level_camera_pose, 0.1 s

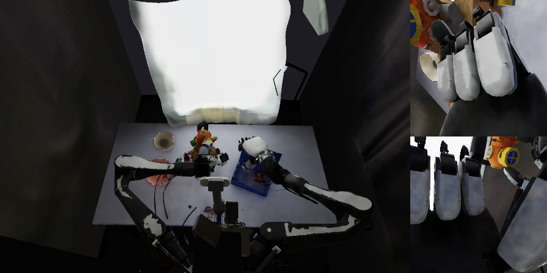R 162 1005 515, -66 75 5, 20 23 -95, 60, tips 31 117 77, 34 32 83, 22 77 10, 38 76 -3, 52 74 -17. L -1 999 568, -17 3 98, -3 100 -3, 54, tips 31 -108 76, 32 -28 79, 21 -71 12, 36 -70 -1, 51 -70 -13. Camera 1200, -1 85 53, 100 2 0
R541751379434575505520523405060t500500500i500500500m500500500r500500500l500500500 L500750392483503598497600497054t500500500i500500500m500500500r500500500l500500500

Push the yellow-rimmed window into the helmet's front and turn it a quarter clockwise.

R541751379434575505520523405066 L501748393483501599499600498062
